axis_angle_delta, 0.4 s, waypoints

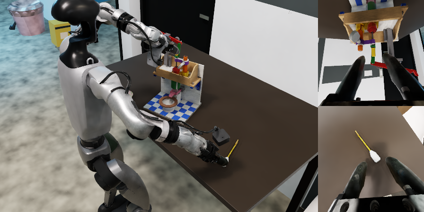R 275 -401 48, 68 -11 -72, -12 -99 4, 44. L 345 -28 290, 75 24 -62, -31 95 -1, 40. Camera -293 -829 783, 47 65 -60, 81 -58 0

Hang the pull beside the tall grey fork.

right position: 3.0 -0.4 -3.3; rotation: 0.92 0.39 -0.03 4.3; gripper: 4.4
left position: 0.0 0.0 0.0; rotation: -0.69 0.23 0.69 0.1; gripper: 4.1
